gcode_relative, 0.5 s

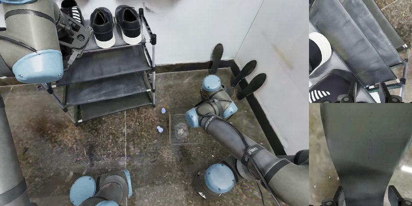R 426 -373 183, 25 -28 -93, -94 -29 -17, 66. L 382 239 660, 54 15 -83, -77 48 -41, 35. Camera -111 -9 1007, 57 -4 -82, -8 -100 -1

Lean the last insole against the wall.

T1 G91 G1 X16.8 Y-34.5 Z-7.3 A-3.9 B-0.7 C-1.8 S25.6
T2 G91 G1 X0.0 Y0.0 Z0.0 A0.0 B0.0 C0.0 S35.0
